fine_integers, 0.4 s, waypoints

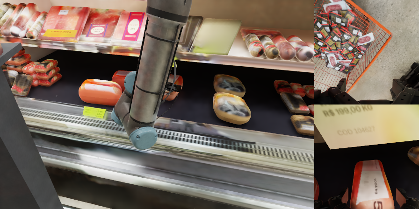R -459 -680 63, -49 -74 -47, -84 55 1, 88. L 379 312 796, 47 1 -88, 0 100 2, 87. Camera -295 124 508, -12 -82 -55, -99 14 0
-45936,-68043,6319,10102,-18604,5986,8757,37918,31155,79575,45,26495,222,8710

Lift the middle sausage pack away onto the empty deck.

-46511,-69095,3596,10513,-18606,6135,8722,37919,31160,79576,44,26495,225,8712
